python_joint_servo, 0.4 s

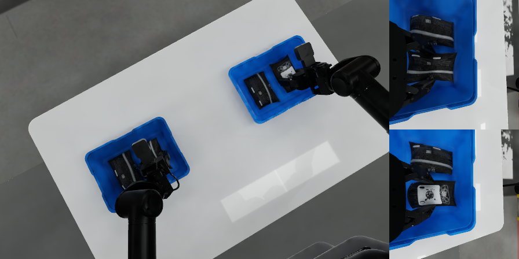R joints -33 -44 34 -67 -67 56 -15, 522 -395 27, 41 0 -91, -2 -100 -1, 63. L joints -27 34 -39 -82 78 52 43, 498 212 27, 40 -1 -92, -3 -100 0, 70. Camera 365 109 1167, 13 -7 -99, -48 -87 0
right.servo_j([-0.576, -0.771, 0.597, -1.173, -1.171, 0.981, -0.265])
right.gripper.move(0.063)
left.servo_j([-0.477, 0.601, -0.673, -1.439, 1.363, 0.903, 0.756])
left.gripper.move(0.070)

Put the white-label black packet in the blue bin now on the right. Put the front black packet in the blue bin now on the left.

right.servo_j([-0.584, -0.749, 0.619, -1.128, -1.138, 0.946, -0.235])
right.gripper.move(0.023)
left.servo_j([-0.479, 0.586, -0.691, -1.406, 1.329, 0.878, 0.723])
left.gripper.move(0.030)
